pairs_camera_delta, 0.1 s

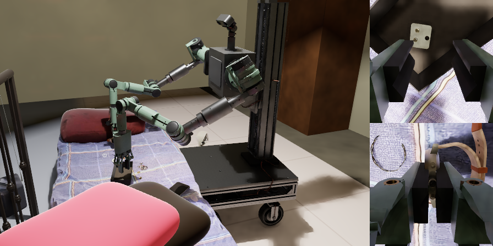R -427 94 1989, 0 98 18, -34 -17 93, 5. L -306 229 1642, -1 94 34, 57 -28 77, 33. Base. Camera 858, 0 -94 -34

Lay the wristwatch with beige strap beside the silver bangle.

R: grip=-5 | L: position x=+16 y=-1 z=+6 rotation rx=+0.1 ry=-6.8 rz=-2.3
